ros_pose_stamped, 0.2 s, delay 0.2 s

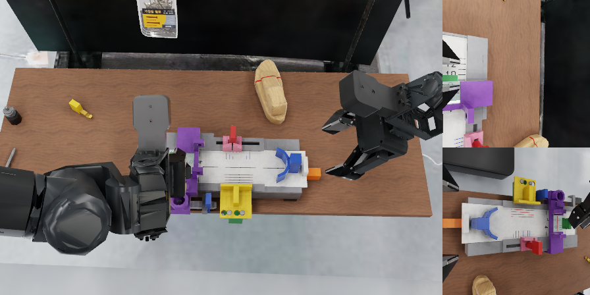R 484 -190 217, -2 58 -82, 100 4 1, 71. L 468 82 192, 63 2 -77, 4 -100 1, 24. Camera 144 -27 936, 42 2 -91, 5 -100 0
right_pose: {position: {x: 0.4839, y: -0.1899, z: 0.2171}, orientation: {x: -0.660, y: -0.687, z: -0.213, w: 0.216}}
right_gripper: {position: 0.0710}
left_pose: {position: {x: 0.4682, y: 0.0817, z: 0.1920}, orientation: {x: -0.942, y: -0.020, z: -0.336, w: 0.004}}
left_gripper: {position: 0.0239}

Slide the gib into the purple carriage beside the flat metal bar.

right_pose: {position: {x: 0.4839, y: -0.1897, z: 0.2172}, orientation: {x: -0.660, y: -0.687, z: -0.213, w: 0.217}}
right_gripper: {position: 0.0701}
left_pose: {position: {x: 0.4885, y: 0.1340, z: 0.2041}, orientation: {x: -0.921, y: 0.050, z: -0.384, w: -0.035}}
left_gripper: {position: 0.0287}
